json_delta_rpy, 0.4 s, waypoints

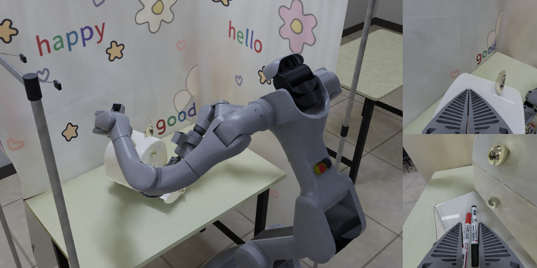R 451 169 68, -6 75 -66, 99 -5 -14, 35. L 620 242 251, 52 -55 -66, -73 -69 0, 0. Camera -794 1015 1332, 63 -53 -56, -64 -77 0

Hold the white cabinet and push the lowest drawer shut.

{"right": {"position": {"x": -1.5, "y": 0.5, "z": -0.7}, "rotation": {"roll": -0.1, "pitch": -0.1, "yaw": 0.5}, "grip": 0.36}, "left": {"position": {"x": -0.1, "y": -0.1, "z": 0.0}}}
